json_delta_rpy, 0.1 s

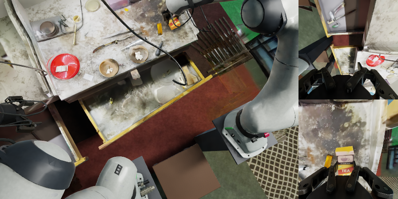R 650 -282 30, -1 3 -100, 0 -100 -3, 54. L 419 491 168, 1 -41 -91, 100 3 0, 88. Camera 68 143 1021, 23 -11 -97, -44 -90 0

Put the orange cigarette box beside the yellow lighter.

{"right": {"position": {"x": -0.1, "y": 0.0, "z": -0.5}, "rotation": {"roll": 0.1, "pitch": 0.1, "yaw": 0.0}, "grip": 0.61}}
